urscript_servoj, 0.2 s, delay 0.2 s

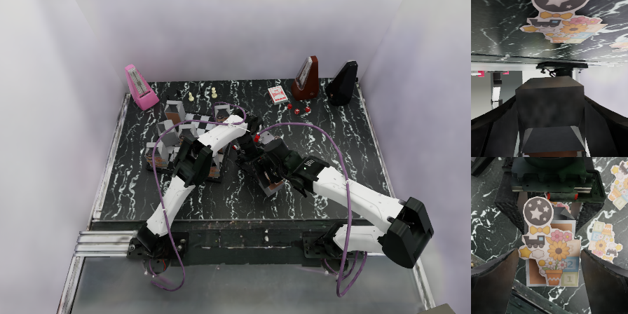R joints 47 71 53 -31 8 9, 232 -90 142, 54 35 -76, 56 -83 2, 72. L joints -40 146 127 -84 39 -69, 251 -78 69, -54 -37 -76, 55 -84 2, 62. Camera -157 -3 956, 48 3 -88, 0 -100 -3
servoj([0.8142, 1.2441, 0.9168, -0.5480, 0.1415, 0.1593]) # right
rq_move(49) # right
servoj([-0.6980, 2.5458, 2.2252, -1.4697, 0.6739, -1.1967]) # left
rq_move(76) # left

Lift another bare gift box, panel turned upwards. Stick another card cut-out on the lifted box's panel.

servoj([0.8139, 1.2848, 0.9201, -0.5439, 0.1453, 0.1554]) # right
rq_move(59) # right
servoj([-0.6979, 2.5458, 2.2252, -1.4687, 0.6738, -1.1967]) # left
rq_move(87) # left
